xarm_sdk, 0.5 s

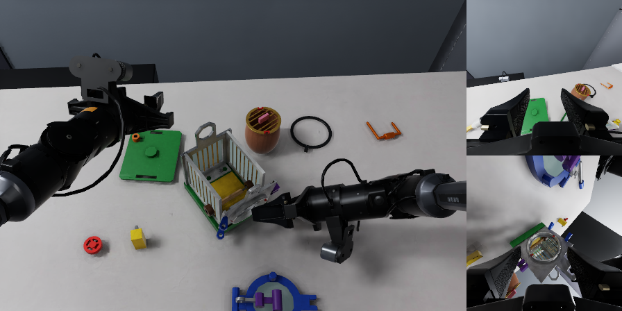R 325 -76 84, 20 83 -52, -46 55 70, 88. L 475 140 230, 86 -28 -42, -29 -96 5, 59. Camera -8 16 719, 59 -4 -81, -6 -100 0
right.set_servo_cartesian([324.7, -75.6, 84.3, 126.7, 29.3, -173.5])
right.set_gripper_position(750)
left.set_servo_cartesian([475.0, 140.3, 230.0, 173.6, -64.7, -10.9])
left.set_gripper_position(505)

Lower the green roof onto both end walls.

right.set_servo_cartesian([324.7, -75.6, 84.2, 126.7, 29.3, -173.5])
right.set_gripper_position(745)
left.set_servo_cartesian([493.3, 148.9, 158.5, 175.0, -58.3, -7.1])
left.set_gripper_position(507)
